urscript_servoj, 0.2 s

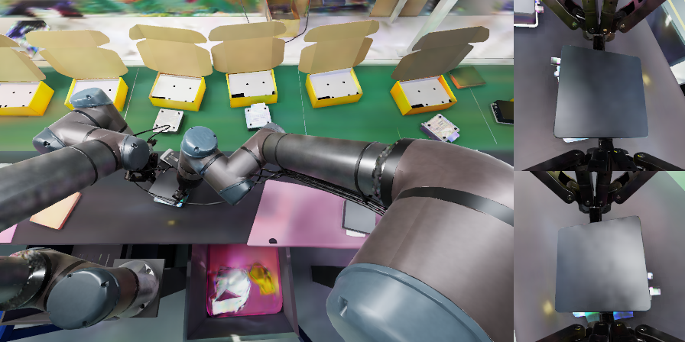R joints 137 -60 102 -144 -71 168, 289 246 56, -10 37 -92, 87 -42 -26, 0. L joints 75 -88 129 -113 -105 -80, 329 364 59, -36 -16 -92, -87 40 27, 1. Camera 72 5 750, 39 0 -92, 0 -100 0
servoj([2.3871, -1.0530, 1.7746, -2.5218, -1.2351, 2.9284]) # right
rq_move(254) # right
servoj([1.3009, -1.5380, 2.2575, -1.9708, -1.8309, -1.3912]) # left
rq_move(253) # left

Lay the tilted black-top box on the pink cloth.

servoj([2.3872, -1.0841, 1.7504, -2.4790, -1.2327, 2.9282]) # right
rq_move(255) # right
servoj([1.2944, -1.5809, 2.2282, -1.8990, -1.8423, -1.3948]) # left
rq_move(255) # left
